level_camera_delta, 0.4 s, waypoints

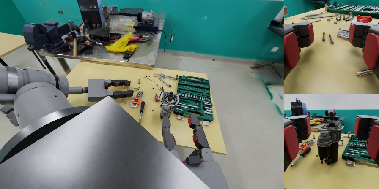R 161 488 281, -6 -4 100, 100 1 6, 106. L -93 647 642, 94 21 26, 25 5 -97, 87. Base. Head 46 48. Camera 690, 0 75 67, 100 0 0

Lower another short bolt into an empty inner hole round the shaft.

R500500500500500500499 L504500502500500499489 B500500500
